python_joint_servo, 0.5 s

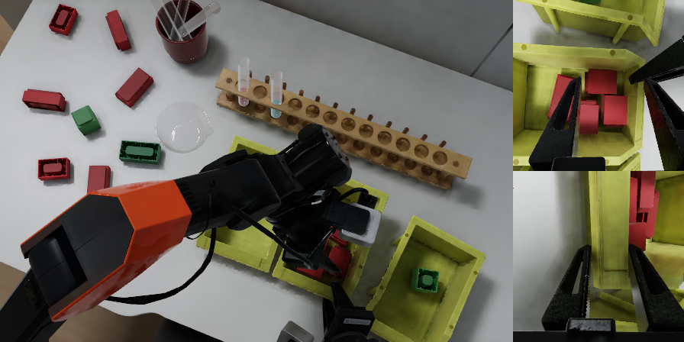R joints 46 124 -20 -73 -13 -62, 285 -44 43, 66 46 -59, 65 3 75, 27. L joints -38 127 -93 26 -30 40, 338 -25 121, -1 -65 -76, -99 -10 9, 49. Camera 178 29 937, 25 12 -96, 42 -91 0
right.servo_j([0.808, 2.161, -0.345, -1.269, -0.223, -1.084])
right.gripper.move(0.027)
left.servo_j([-0.658, 2.219, -1.621, 0.458, -0.531, 0.695])
left.gripper.move(0.049)

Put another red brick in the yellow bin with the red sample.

right.gripper.move(0.014)
left.servo_j([-0.472, 1.747, -0.935, 0.129, -0.317, 0.292])
left.gripper.move(0.057)
